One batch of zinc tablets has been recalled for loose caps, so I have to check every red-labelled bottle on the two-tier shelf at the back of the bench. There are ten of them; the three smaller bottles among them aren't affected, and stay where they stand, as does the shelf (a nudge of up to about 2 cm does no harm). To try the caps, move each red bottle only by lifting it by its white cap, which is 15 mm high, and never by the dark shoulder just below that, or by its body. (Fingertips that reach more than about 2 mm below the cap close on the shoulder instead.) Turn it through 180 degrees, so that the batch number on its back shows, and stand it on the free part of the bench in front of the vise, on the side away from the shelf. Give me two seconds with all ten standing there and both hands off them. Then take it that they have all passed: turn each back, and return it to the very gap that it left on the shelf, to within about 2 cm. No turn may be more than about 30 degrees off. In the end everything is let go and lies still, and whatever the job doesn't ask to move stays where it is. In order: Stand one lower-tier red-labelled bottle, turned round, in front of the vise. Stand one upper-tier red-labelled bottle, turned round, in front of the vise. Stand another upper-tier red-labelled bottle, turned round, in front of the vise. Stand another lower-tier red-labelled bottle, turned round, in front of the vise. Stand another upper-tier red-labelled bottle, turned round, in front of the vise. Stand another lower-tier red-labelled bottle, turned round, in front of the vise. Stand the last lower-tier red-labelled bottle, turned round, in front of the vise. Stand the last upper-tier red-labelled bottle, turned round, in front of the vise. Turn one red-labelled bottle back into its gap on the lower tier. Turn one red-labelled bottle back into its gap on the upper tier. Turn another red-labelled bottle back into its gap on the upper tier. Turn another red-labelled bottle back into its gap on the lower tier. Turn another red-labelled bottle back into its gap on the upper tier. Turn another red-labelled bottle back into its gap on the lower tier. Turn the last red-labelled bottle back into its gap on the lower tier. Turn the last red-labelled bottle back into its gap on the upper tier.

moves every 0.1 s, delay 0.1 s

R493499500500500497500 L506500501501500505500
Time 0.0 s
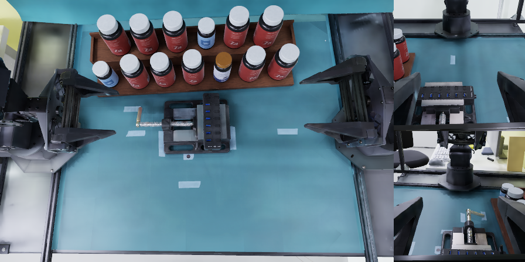C577 R546593283400498496496495600070 L463602283600509502502497400071

R486498500500500494500 L511500502502500510500
R479493500500500491500 L515496506505499513500
R475489501500501490500 L517493509508499514500
R474488503501501490500 L516493513511499514500
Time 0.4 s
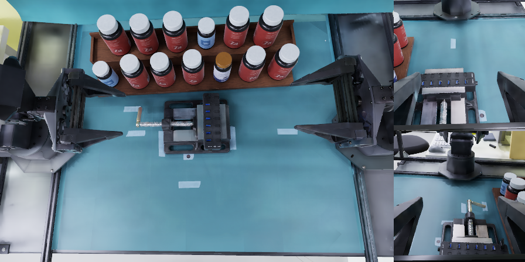C577 R540594283401510496496494600070 L467604284597526502502501400071

R473489504501501490500 L514493516513499513500
R473489504501501491500 L512493518513499512500
R474489505500502491500 L510493519513500512500
R474491506500502490500 L509492519513500511500
